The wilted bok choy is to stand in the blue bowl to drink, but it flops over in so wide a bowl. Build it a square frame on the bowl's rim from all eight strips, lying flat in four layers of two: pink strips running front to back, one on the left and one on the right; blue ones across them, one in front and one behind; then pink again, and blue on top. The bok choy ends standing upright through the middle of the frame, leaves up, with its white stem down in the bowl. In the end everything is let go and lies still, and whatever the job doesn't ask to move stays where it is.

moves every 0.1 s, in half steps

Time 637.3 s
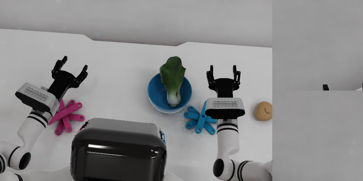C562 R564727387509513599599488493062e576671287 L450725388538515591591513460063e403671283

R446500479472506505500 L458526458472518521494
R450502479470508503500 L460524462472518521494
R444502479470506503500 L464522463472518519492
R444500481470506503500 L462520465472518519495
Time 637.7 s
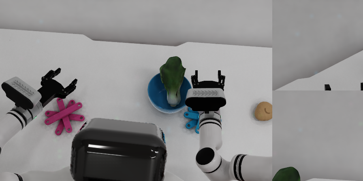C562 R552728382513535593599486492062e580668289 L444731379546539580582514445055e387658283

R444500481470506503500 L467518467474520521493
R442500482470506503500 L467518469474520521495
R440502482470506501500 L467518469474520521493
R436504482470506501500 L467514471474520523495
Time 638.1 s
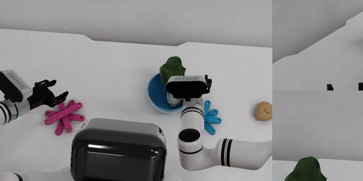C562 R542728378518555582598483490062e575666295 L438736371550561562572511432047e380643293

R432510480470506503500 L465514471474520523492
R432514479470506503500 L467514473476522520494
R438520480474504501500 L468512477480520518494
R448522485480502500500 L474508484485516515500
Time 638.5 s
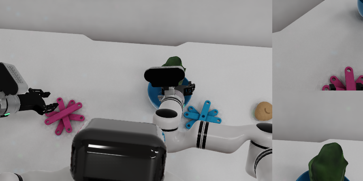C562 R530732374521570569598481490062e563665302 L432741363547577542561506421040e383628307

R458520486482502502500 L481506486487514513500
R475512492490502501500e474486521 L489502493493508507500
R483510496494502501500e482484520 L490500497496506504500
R490512497494500499500 L487508487492506505500
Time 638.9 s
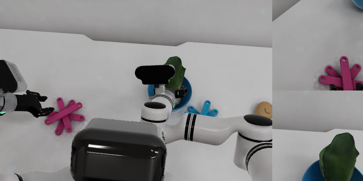C562 R525735372521575563598481490062e557664305 L429742360545582534557503418039e386624313

R488512497494500499500 L487508489493506507500
R488512497 L493504495496506504500
R488510497496500500500 L495504490496506502500
R490510497e487486515 L493506491494504503500
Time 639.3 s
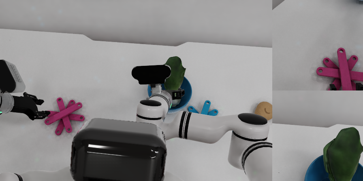C562 R524737371522577560597480490062e555663306 L427744358544585530554502416039e388623315

R488510499496500500500e488482517 L495506492494504505500
R492506501 L497504492496504502500
R496502500 L500502496
hold
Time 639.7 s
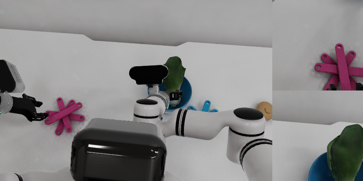C562 R522739371522578559597480490062e553661308 L425744357543586526552500415039e390622317

hold
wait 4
R509514511 L510512499
R520530520500500502500 L522526500
R526536524 L526532499
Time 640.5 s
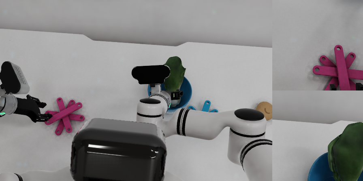C562 R524743374521578559598481491062e554662308 L428747357543586526552500414039e391625317

R527536526500502502500 L524532498
R519536528 L520532498
R515538529e485494508 L518532498
R509538527e479492508 L512526499
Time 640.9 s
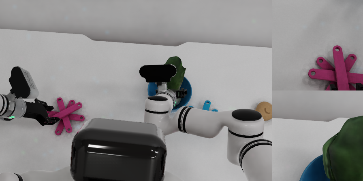C562 R528751379521578559598482489062e552662307 L432753357543586526552500414039e393631318

R507532529 L508522499
R504526522 L504520500
R501522514 L502518500
R499512506500498500460 L502510500500498500471
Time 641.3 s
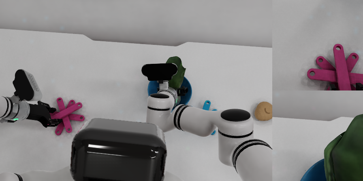C562 R530756384521578559598481490056e548662307 L433757357543586526552500414033e395634318

R496502500500500500460 L500504498500498500471
R498500500500500500473 L498502498498500500482
R500500500500500500480 L498502498498500500489
R502500500500500500480 L500502500500500502490
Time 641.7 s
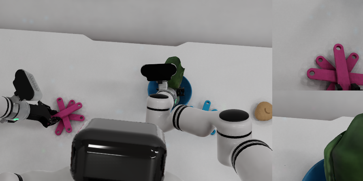C562 R529756383521578559598481490044e547662307 L434757357543586526552500415021e395634318

R502500502500500500480 L500502498500500502490
R502486502 L498490496
R500472500 L496480498
R504454502 L496464504
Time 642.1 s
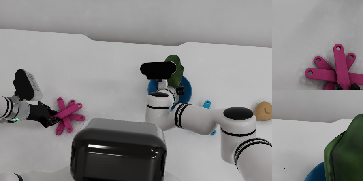C562 R528752383520578559598482491044e550661309 L434755356543587525552499415021e394632318

R506440501e535464529 L497454506
R506460503e520472522 L499468506
R507484507 L499486508
R504500502 L500496504
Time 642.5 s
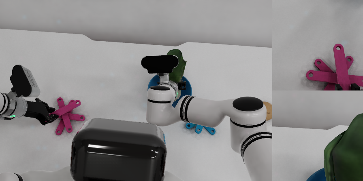C562 R529746384521578559598482490044e553657312 L433750356543587525552500415021e393627318

L500496504
L501496506
L500498504
hold
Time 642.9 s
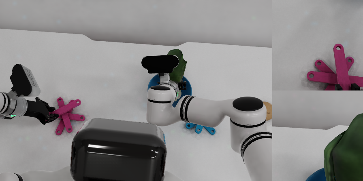C562 R529746384521578559598481490044e554656312 L433750357542587526552500415021e393627318

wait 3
R500476500
R500454500
R489434491497512508490
R478426476491522515490
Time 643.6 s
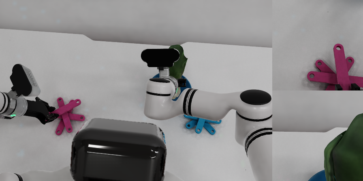C562 R527737381521581556598485485044e555653314 L433750357542587526552500415021e393627318

R462440465492524519490
R458460458492526519490
R471482469493516513490
R465486469491516515490
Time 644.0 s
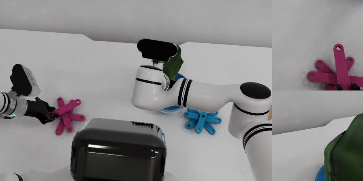C562 R520729375519585549596495473044e553650316 L433750357542587526552500415021e393627318

R460486458488526519490e479488508
R449490453488528521490
R451496454488528521490
R456508456488528521490
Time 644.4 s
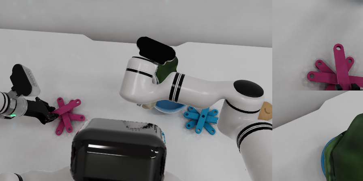C562 R510728365513592537587507451044e549649316 L433750357542587526552500415021e393627318

R456516456488528521490
R458524456488528521490
R462530458486528521490e496508496
R464538461486528523490e502508496
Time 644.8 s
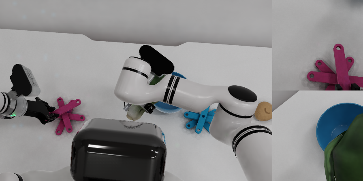C562 R503732357506596527575514435044e546652315 L433750357542587526552500415021e393627318

R467538467488528523490
R468544465488528521490
R464548463488528521490
R462550463488528523490
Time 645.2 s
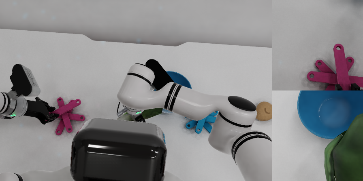C562 R494742350494598519555519419044e547657311 L433750357542587526552500415021e393627318

R462550463486528523490e509520485
R464554463488528521490e507516487
R469554467490526519490
R479540474491516513490
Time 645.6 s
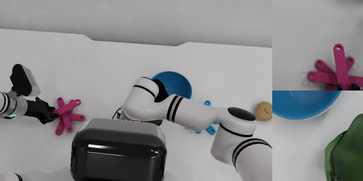C562 R488752343482598513536519409044e548662308 L433750357542587526552500415021e393627318

R484540481493512511490
R482548484495514511490e497510490
R491542487497510506490e496500498
R496526496
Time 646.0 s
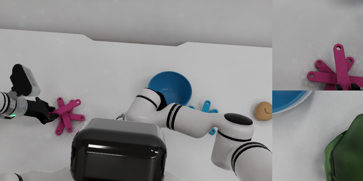C562 R485761340478597512528518406044e547664306 L433750357542587526552500415021e393627318

R498514502
R498512498
R498506498498500500520
R500502498498500500520e499490510
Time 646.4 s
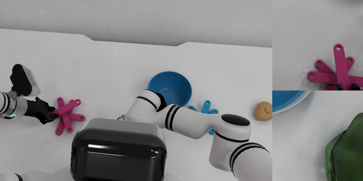C562 R485763340478597512528518406047e546664305 L433750357542587526552500415021e393627318

R498498498500500500515e501490510
R500498504
hold
hold
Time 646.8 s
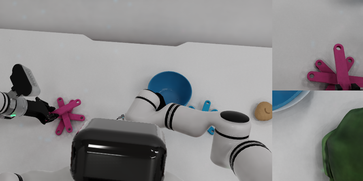C562 R485763340478597512528518406062e546663307 L433750357542587526552500415021e393627318

hold
R504478498
R508456495
R516440498
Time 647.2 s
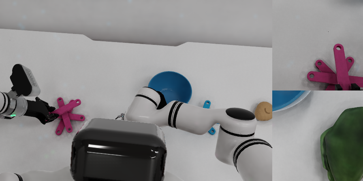C562 R485756339477597511528517406062e549661308 L433750357542587526552500415021e393627318

R520430500
R518436500e537464527
R516444500e529462525
R512468501
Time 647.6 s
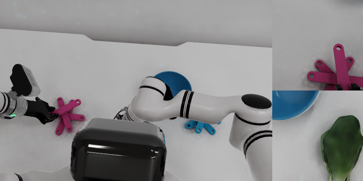C562 R488745338478597511528518406062e555655312 L433750357542587526552500415021e393627318

R506490503
hold
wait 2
R518500502500498500500
R533500505500494498500
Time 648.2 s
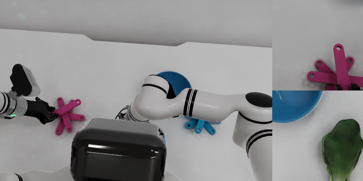C562 R490744339478597511530518406062e558654313 L433750357542587526552500415021e393627318

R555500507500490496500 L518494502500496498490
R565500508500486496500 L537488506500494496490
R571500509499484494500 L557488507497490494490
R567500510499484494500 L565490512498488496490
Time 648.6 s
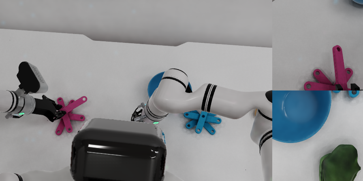C562 R502743340480598509542517411062e566652313 L441748359543586528557498418015e393627318

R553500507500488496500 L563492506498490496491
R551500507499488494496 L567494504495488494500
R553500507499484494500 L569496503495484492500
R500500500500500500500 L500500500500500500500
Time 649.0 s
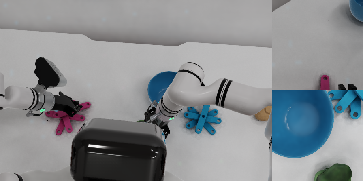C562 R511743342482598507550515415059e571649312 L453746360544585530563495423010e394630319

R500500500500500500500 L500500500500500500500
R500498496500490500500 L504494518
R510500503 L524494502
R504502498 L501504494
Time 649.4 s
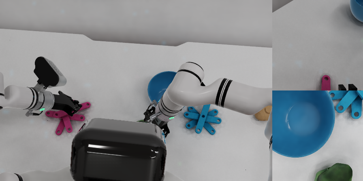C562 R511743342482598507552516416058e571649313 L453746362543585531564495424010e394629319

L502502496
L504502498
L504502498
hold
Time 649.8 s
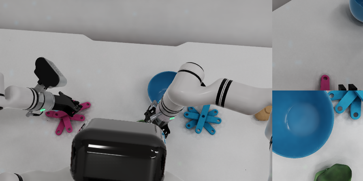C562 R511743342482598507552515416058e571649312 L453746361543585531564495423010e394629319

hold
hold
R518500502500496498500 L492502499498502504500
R537500506500492498500 L484504498495504509500
R559498510500488496500 L484500504495506511500
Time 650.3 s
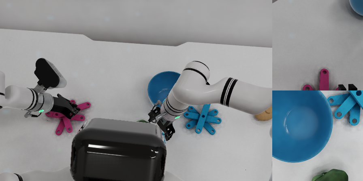C562 R516743342483598505556514419058e574648312 L451747359540588527563495423010e397627321

R571498511499484494500 L485496510497506510500
R557498511501488494500 L491496507499504506500
R557498511501486494493 L492498505499506506509
R565498510499478494493 L490500501495506509509
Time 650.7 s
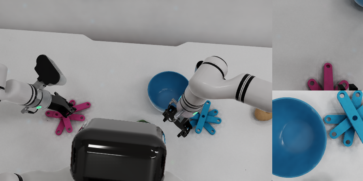C562 R528742343486599503568512427054e580645310 L447747360535591523561497421014e403622326

R565498512499482494500 L492498503497506508507
R563498510499482492492 L496498504499506508511
R567498510499478492493 L490502501495506511509
R559498508499482494500 L494500503495506509506
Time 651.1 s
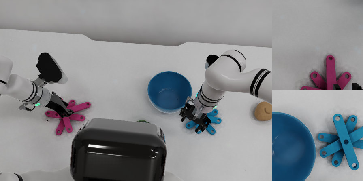C562 R541742345491600501579508439046e584642309 L444748360529594519559498419026e411619330

R561498508499484492493 L498498504497506508510
R567498510499478492493 L492500501497506510509
R561498508501482492500 L494500501497506508506
R557498507501486494500 L494500501497506506500
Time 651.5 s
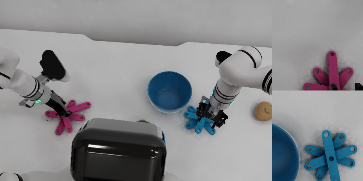C562 R553742347496600500587504452039e588639308 L442748359524596515556499417035e419616333

R553498507500484496500 L492502501497506506500
R549498509500490496500 L492502501497506506500
R537498506500492496500 L498500500497506506500
R529498505500494498500 L498500500498504504500
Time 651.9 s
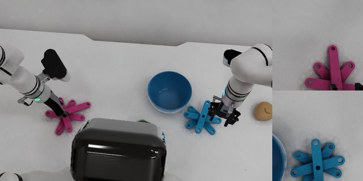C562 R562742348498600500592501460039e590638307 L440749359520597512554500416035e425616334

R524500504500496498500 L498500502498504504500
R520500504 L492500501
R515498505502498500500 L498500502498504504500
R515498505502496500500 L496500500
